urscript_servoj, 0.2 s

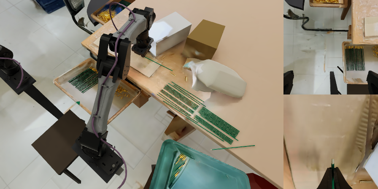R joints 19 145 130 -71 0 -79, 479 -139 54, 7 1 -100, 99 14 7, 2. L joints 13 75 91 -78 7 10, 282 343 317, 48 -1 -88, 1 -100 2, 90. Camera 12 -519 785, 35 29 -89, 64 -77 0
servoj([0.3286, 2.5248, 2.2604, -1.2335, 0.0064, -1.3848]) # right
rq_move(248) # right
servoj([0.2216, 1.3067, 1.5924, -1.3627, 0.1220, 0.1788]) # left
rq_move(0) # left

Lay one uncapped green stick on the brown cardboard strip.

servoj([0.4409, 2.6497, 2.4486, -1.3270, 0.0214, -1.2625]) # right
rq_move(255) # right
